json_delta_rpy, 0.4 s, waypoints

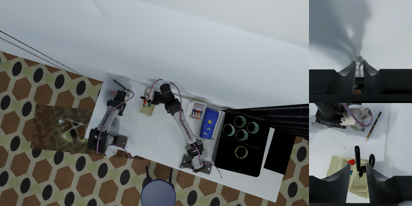R 344 144 187, -11 87 -49, 99 11 -2, 31. L 195 320 34, -4 4 -100, -11 -99 -4, 14. Camera 251 63 1471, 6 2 -100, 28 -96 -1

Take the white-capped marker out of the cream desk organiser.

{"right": {"position": {"x": -2.4, "y": 2.8, "z": 6.8}, "rotation": {"roll": 1.1, "pitch": -0.2, "yaw": 1.5}, "grip": 0.34}, "left": {"position": {"x": -15.4, "y": -2.7, "z": -23.0}, "rotation": {"roll": -1.2, "pitch": 4.0, "yaw": 0.5}, "grip": 0.09}}
